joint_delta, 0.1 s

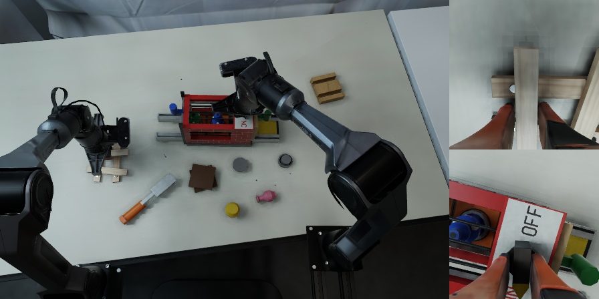R joints 30 106 -81 -5 60 28, 355 -118 142, 22 0 -98, 8 -100 2, 12. L joints 1 114 -62 -2 45 88, 330 259 20, -1 -1 -100, -100 4 1, 16. Camera 6 -2 869, 32 -7 -94, -14 -99 2

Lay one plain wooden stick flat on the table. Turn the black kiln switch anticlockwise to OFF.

R507498500486500194499 L532471470503560481484
